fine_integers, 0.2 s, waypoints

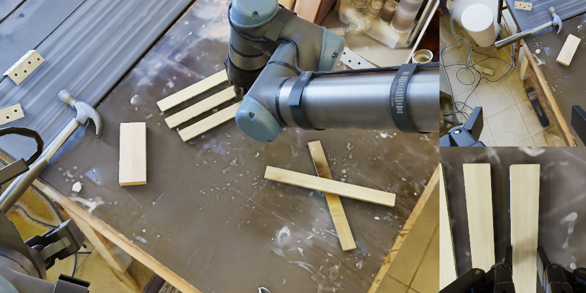R 595 -130 21, 1 0 -100, -100 5 -1, 26. L 373 341 416, 46 0 -89, 1 -100 0, 87. Camera 120 239 1008, 38 -24 -89, -54 -84 0
59468,-12984,2104,-21575,22704,-34,2585,37331,34082,41607,30496,143,7519,8742

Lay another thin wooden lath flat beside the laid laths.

59396,-13010,1733,-21583,22732,-22,5,37332,34082,41609,30496,143,7519,8746
